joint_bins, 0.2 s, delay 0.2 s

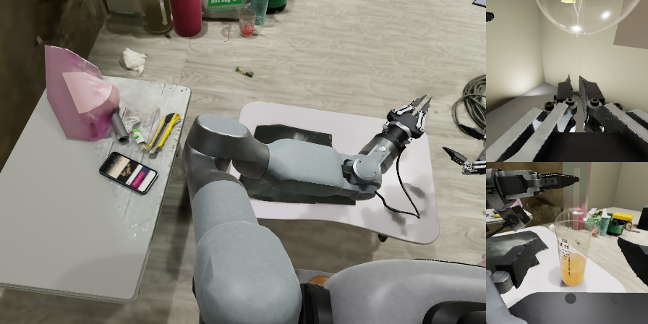R joints -57 47 30 73 41 10 -66, 517 -285 178, 58 81 -6, 82 -58 0, 92. L joints 0 -73 72 -88 125 24 46, 577 -195 242, 81 -58 10, 59 81 0, 10. Camera -34 232 923, 47 1 -88, 12 -99 5

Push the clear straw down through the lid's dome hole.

128 128 128 128 128 128 128 255 134 128 123 131 133 127 124 10
